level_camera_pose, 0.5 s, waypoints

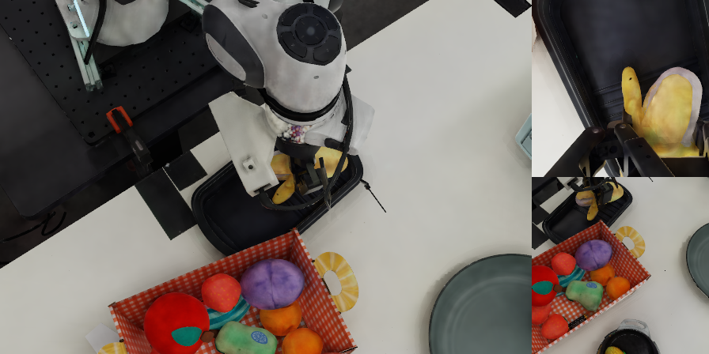R 40 998 458, -2 100 1, -38 -1 92, 50. Camera 1049, 0 91 41, 100 0 0
R510750365498600501462499592050

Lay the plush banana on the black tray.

R511751363499600500462499593009
